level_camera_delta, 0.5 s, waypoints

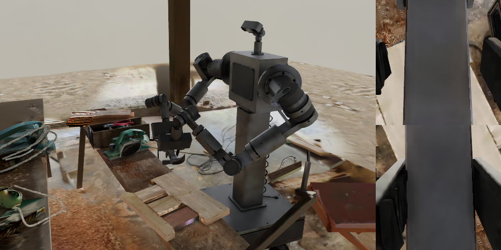R -99 758 1651, 13 86 -48, -97 1 -26, 31. L -86 752 1601, -14 82 55, 97 0 25, 51. Camera 935, 0 34 94, 100 0 0

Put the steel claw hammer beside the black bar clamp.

R501500500500500500469 L502507500500501499460
